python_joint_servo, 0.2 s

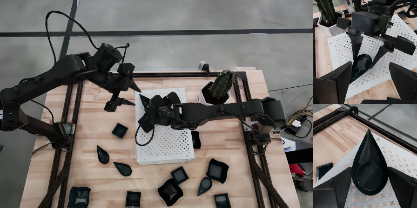R joints -1 111 92 -33 34 35, 103 38 190, 57 52 -64, 67 -74 0, 49. L joints 29 85 87 -56 29 40, 101 94 288, -19 -70 -69, -94 33 -8, 50. Camera -191 22 914, 39 -1 -92, -2 -100 0
right.servo_j([-0.012, 1.937, 1.608, -0.568, 0.593, 0.610])
right.gripper.move(0.049)
left.servo_j([0.511, 1.487, 1.515, -0.982, 0.515, 0.695])
left.gripper.move(0.050)

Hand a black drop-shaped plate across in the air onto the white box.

right.servo_j([-0.015, 1.942, 1.572, -0.527, 0.588, 0.613])
right.gripper.move(0.007)
